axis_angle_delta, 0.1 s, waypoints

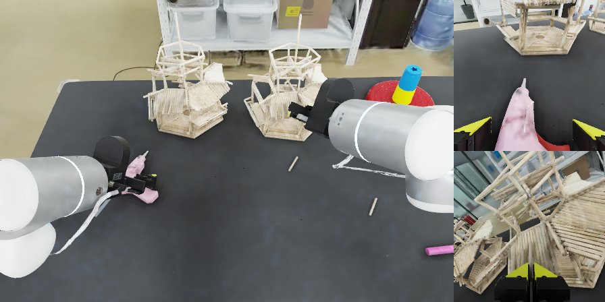R 719 -95 115, 76 39 -52, 6 -84 -54, 3. L 627 265 16, 66 -24 -71, -35 -94 0, 85. Camera 94 41 690, 67 2 -74, 0 -100 -2

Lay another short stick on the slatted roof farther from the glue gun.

right position: 0.1 -0.1 0.3; rotation: -0.04 -0.98 -0.21 0.3; gripper: 0.0
left position: 0.1 0.0 -0.1; rotation: -0.14 0.09 -0.99 0.5; gripper: 8.5
